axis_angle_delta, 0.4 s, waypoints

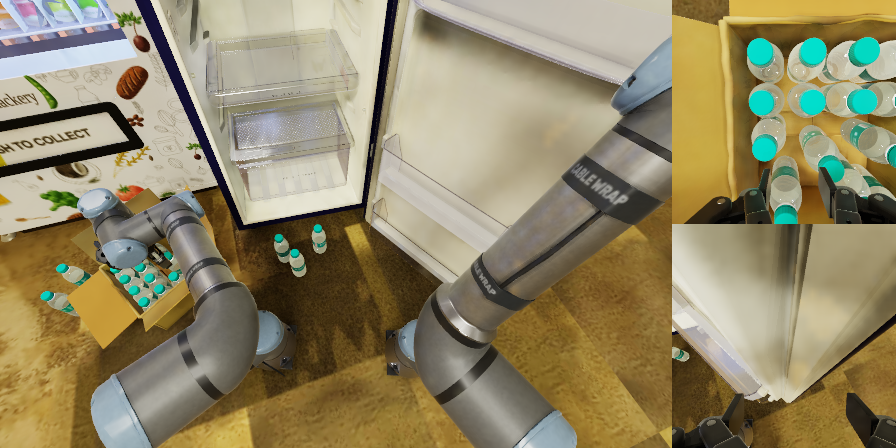R 151 -451 723, 48 1 -88, -1 -100 -2, 88. L 196 562 218, 0 0 -100, 61 80 0, 46. Camera -179 -5 1087, 52 4 -85, 5 -100 -1

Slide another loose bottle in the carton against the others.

left position: 4.3 2.8 -1.6; rotation: -0.07 1.00 0.01 0.3; gripper: 4.6
